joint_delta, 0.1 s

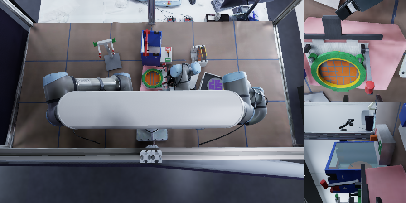R joints 0 -87 108 -157 -32 267, 349 -204 112, 84 55 0, 0 0 -100, 36. L joints -16 -179 -65 -38 -92 16, 314 -112 262, 3 56 -83, -100 2 -3, 42. Camera -141 -15 1607, 21 1 -98, -1 -100 -1

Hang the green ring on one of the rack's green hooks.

R500500500500500500499 L474583329502504511501
